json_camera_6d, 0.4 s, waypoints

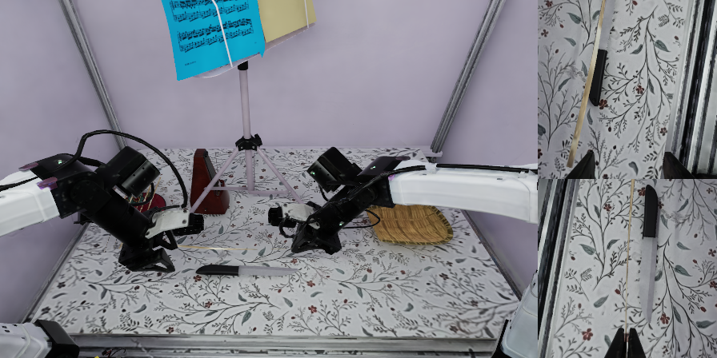R 61 147 643, -57 65 50, -6 -64 77, 1. L -195 153 592, 41 65 64, 14 65 -75, 51. Camera 663, -2 -76 -65
{"right": {"position": [0.061, 0.147, 0.643], "rotation": [-0.817, -0.415, -0.402, -0.055, -0.637, 0.769], "gripper": 0.001}, "left": {"position": [-0.195, 0.153, 0.592], "rotation": [0.900, -0.397, -0.181, 0.136, 0.649, -0.748], "gripper": 0.051}}

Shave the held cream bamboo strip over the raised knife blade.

{"right": {"position": [0.080, 0.132, 0.655], "rotation": [-0.807, -0.511, -0.296, 0.135, -0.648, 0.750], "gripper": 0.000}, "left": {"position": [-0.168, 0.169, 0.648], "rotation": [0.883, -0.376, -0.282, 0.035, 0.652, -0.758], "gripper": 0.052}}
